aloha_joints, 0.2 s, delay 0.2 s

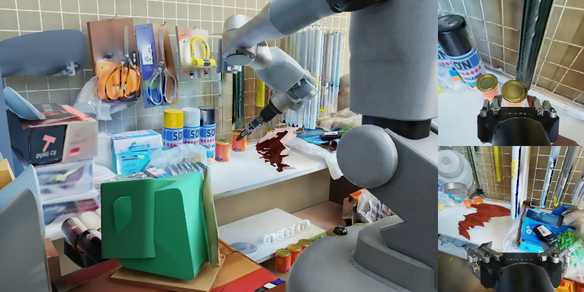R joints -111 76 71 137 17 -33 -40, 296 -317 186, 76 25 -60, 30 -95 -1, 104. L joints -13 -89 77 -73 -122 -27 -86, 586 -12 81, 64 34 -69, 47 -88 0, 55. Camera -462 875 394, 78 -58 -24, -60 -80 0
[-0.228, -1.552, 1.338, -1.280, -2.127, -0.466, -1.505, 0.53, -1.945, 1.333, 1.246, 2.385, 0.304, -0.577, -0.694, 1.00]

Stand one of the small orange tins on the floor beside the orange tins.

[-0.239, -1.521, 1.347, -1.341, -2.117, -0.471, -1.509, 0.43, -1.945, 1.333, 1.246, 2.385, 0.304, -0.577, -0.694, 1.00]
